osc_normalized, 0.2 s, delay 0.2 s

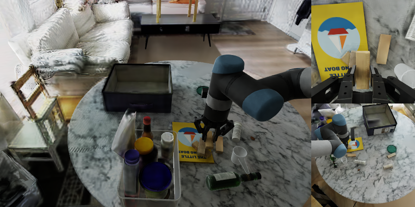R 606 -17 78, 0 0 -100, -73 -68 0, 23. Camera 359 434 613, 60 -49 -63, -63 -78 0

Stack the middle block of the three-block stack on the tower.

[0.018, 0.015, -0.054, 0.000, 0.000, 0.000, 1.00]
